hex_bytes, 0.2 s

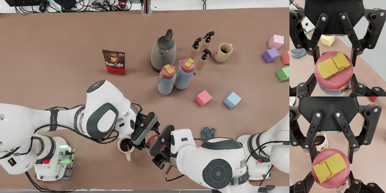R 51 775 77, -32 91 26, 61 -1 79, 65. L 21 779 100, 53 75 -39, -61 2 -79, 65. Camera 1036, -2 93 36, 100 2 0

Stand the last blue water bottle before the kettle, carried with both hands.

8CE8B88637F37F77F9B50755744766800800800B49
